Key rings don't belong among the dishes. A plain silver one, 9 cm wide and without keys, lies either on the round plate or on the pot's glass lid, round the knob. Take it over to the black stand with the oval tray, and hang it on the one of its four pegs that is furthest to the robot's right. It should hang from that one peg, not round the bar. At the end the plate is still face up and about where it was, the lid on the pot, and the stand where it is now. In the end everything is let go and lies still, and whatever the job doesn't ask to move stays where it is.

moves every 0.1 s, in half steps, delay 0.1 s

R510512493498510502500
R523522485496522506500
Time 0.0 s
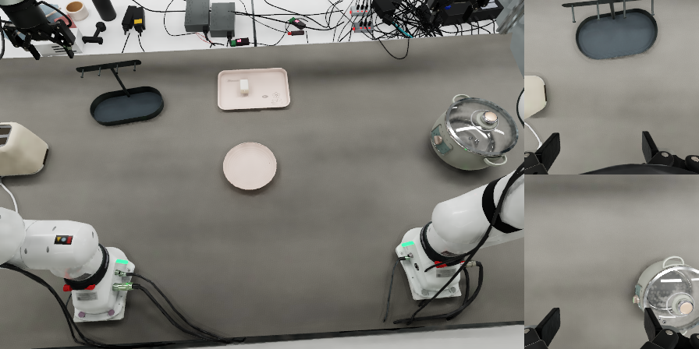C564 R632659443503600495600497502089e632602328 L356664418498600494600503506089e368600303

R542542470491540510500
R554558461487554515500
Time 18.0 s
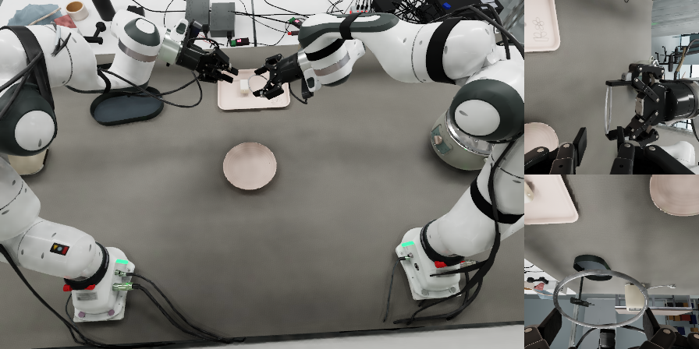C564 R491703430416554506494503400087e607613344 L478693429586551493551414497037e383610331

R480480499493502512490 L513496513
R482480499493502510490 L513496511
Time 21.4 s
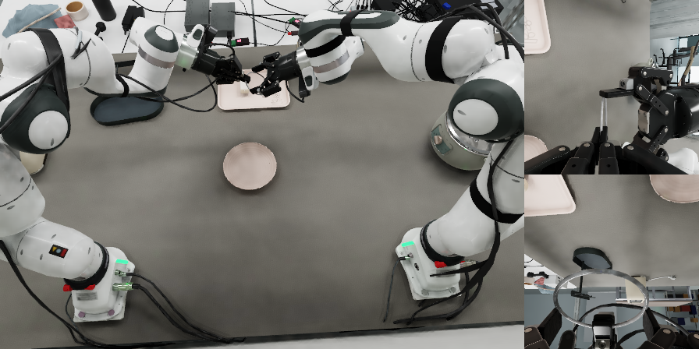C564 R488700430414550506493500400087e607613344 L489698430586550494550414496004e387613335

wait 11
R500500496500500500514
hold
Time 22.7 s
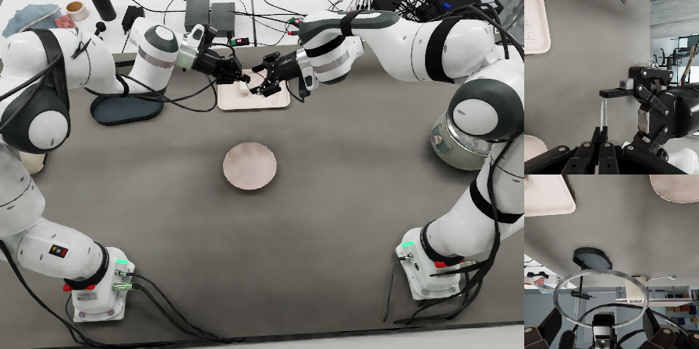C564 R488700430414550506493500400087e607613344 L489698430586550494550414496004e387613335

R500498496
R502498498
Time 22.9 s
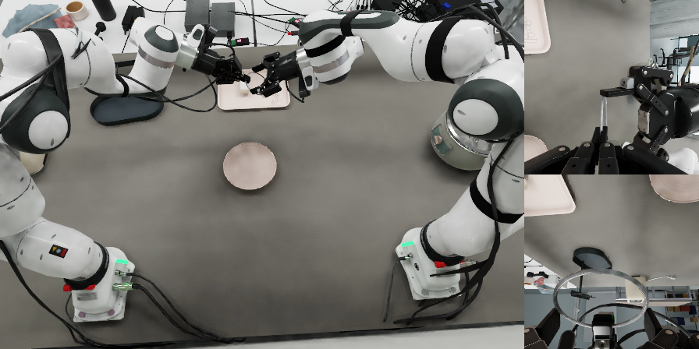C564 R488700430414550506494500400089e607613344 L489698430586550494550414496004e387613335

R512484499
R522468497
R554440499
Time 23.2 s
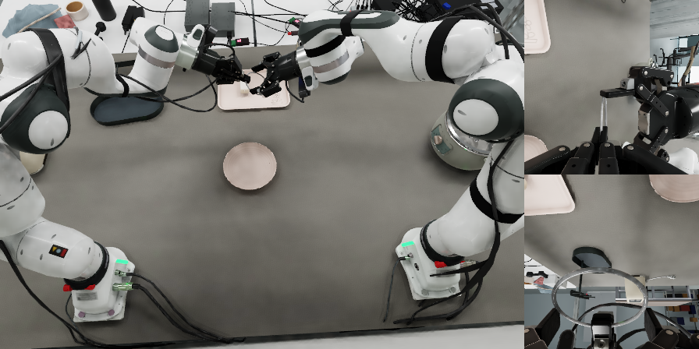C564 R488699430413550506494501400089e607613344 L489698430586550494550414496004e387613335

R588418501
R614414504 L486502503498492506496
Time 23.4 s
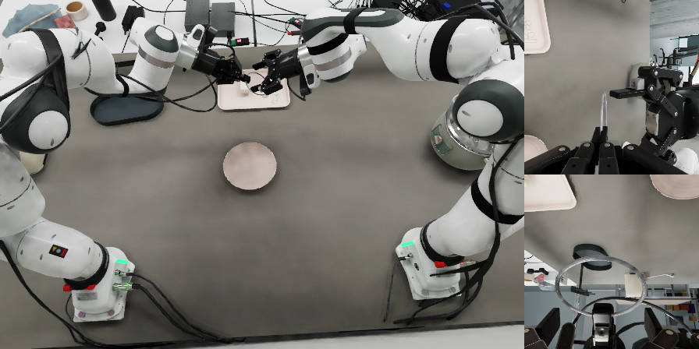C564 R491694430413549506494502400089e610610341 L489698430586550494550414496004e387613335

R626420503 L474504507495482512496
R614438498496502496500 L451508511493468524496
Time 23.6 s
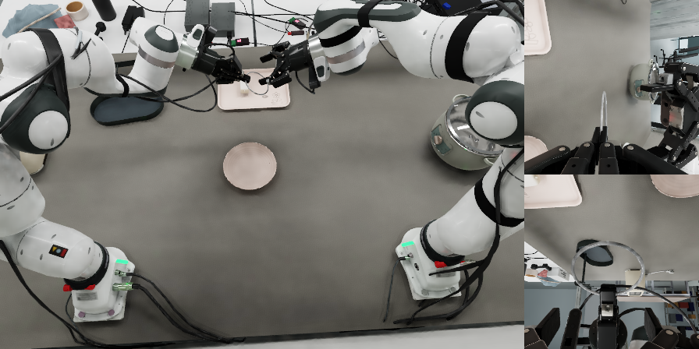C564 R500687432412548506494502400089e614607337 L488698431586551497551414498004e387613335

R595456493494502496500 L433508508490458534496
R567476492494502494500 L418504501490452539496
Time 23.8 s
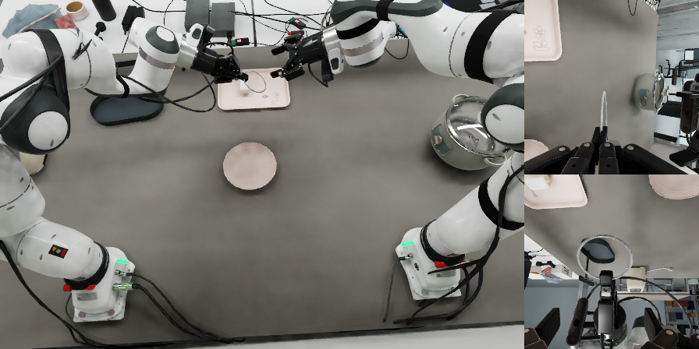C564 R507682432412547507494502400089e617605333 L485701435582557504557418505004e387612333

R546488493494500494500 L408498497490448541496
R528498496494500494500 L402496495490448541496
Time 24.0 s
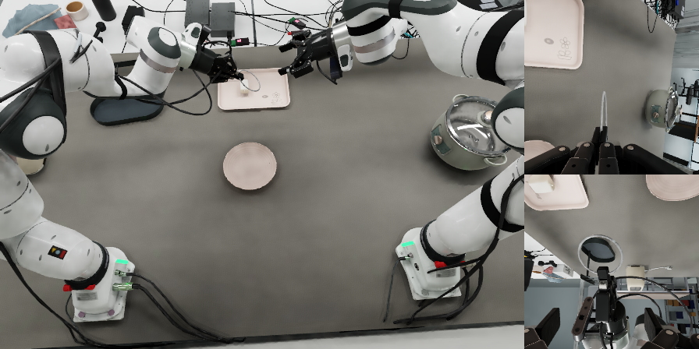C564 R511680431412548507493502400089e619604330 L480702437574565513564424515004e387610330

R518502499496500494500 L400498494488446541496
R512506501496502494500 L400502496488446539496
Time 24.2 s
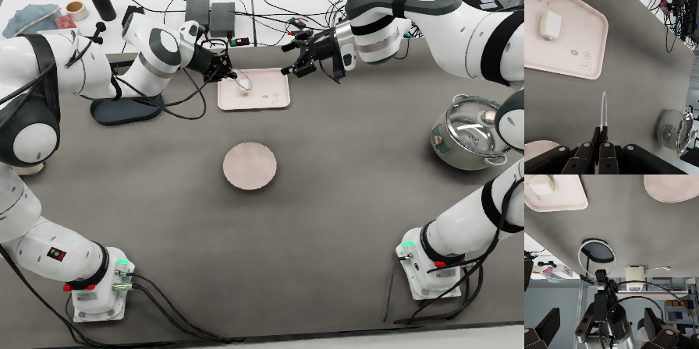C564 R512680431412548506494502400089e620603329 L474702438564574521569432526004e387608326

R512504503496502496500 L402506499488446539496
R510504503496502496500 L404508501490446537496
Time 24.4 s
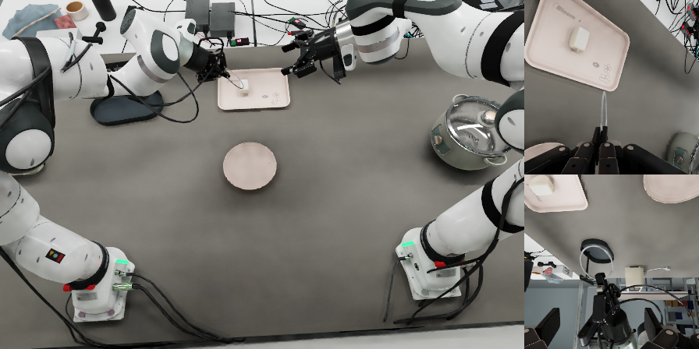C564 R512680431413548506494502400089e620603329 L468702439553581527571441538004e387607323

R510502503496502496500 L404506501490446537496
R510502503 L404506503490446537496
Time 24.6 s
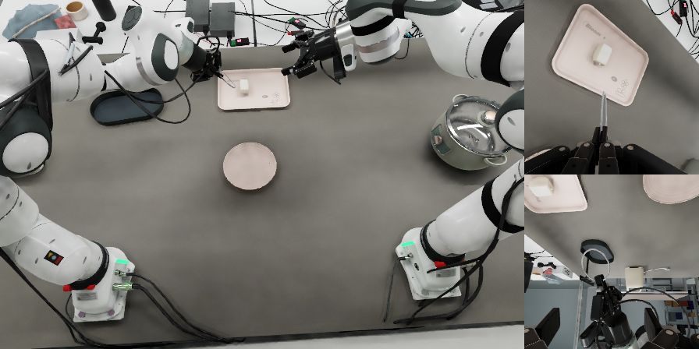C564 R512680431413549506494501400089e620603329 L462704441540586531571449549004e387607322

R508500502 L404504503490446537496
R504498502 L404506501488446537496
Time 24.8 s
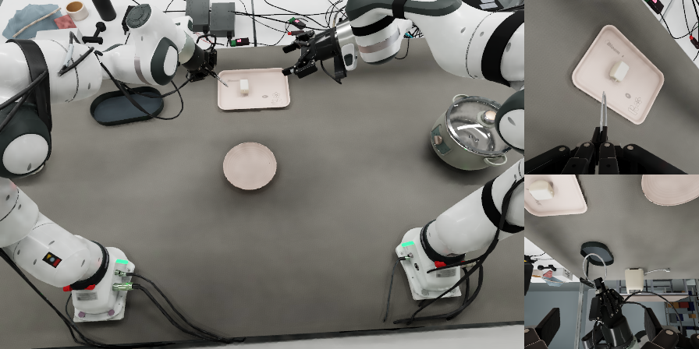C564 R513680431413550506493500400089e620603329 L456704442527590535568457559004e387606321

L404504503488446537496
L403500509488444539496
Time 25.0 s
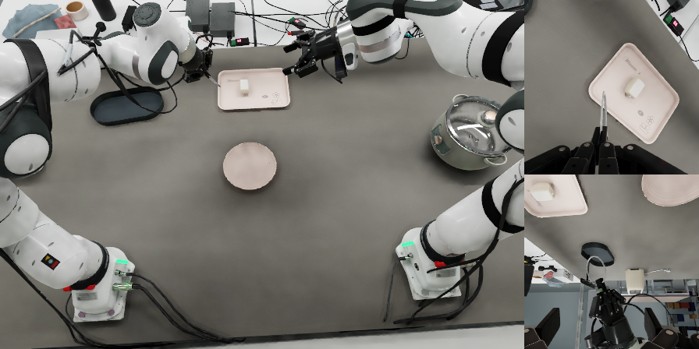C564 R513680431413550506493500400089e620603329 L450706442514593535563464569004e387606321

L403500515488444541496
L405504523490444543496
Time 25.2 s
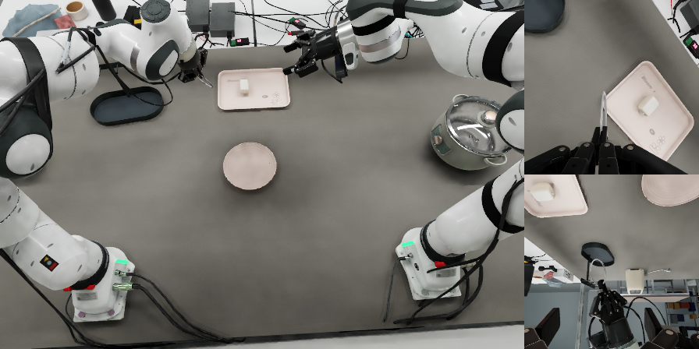C564 R513680431413550506493500400089e620603329 L443705442501595533556472578004e387606321

L406510529490444543496
L406516535490442543496
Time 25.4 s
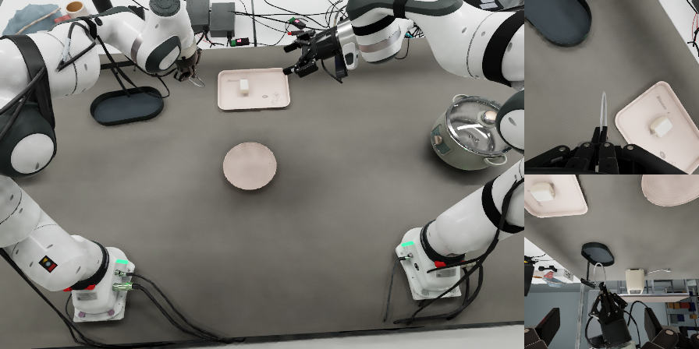C564 R513680431413550506493500400089e620603329 L437705443488595529547480586004e389608323

L404518539491442546496
L400516540491442548496
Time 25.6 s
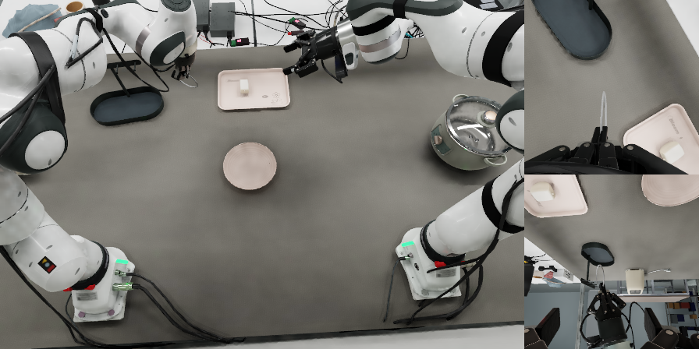C564 R513680431413550506493500400089e620603329 L430707444475594523536487592004e392610327

L397514542491444548496
L391514544491444548496
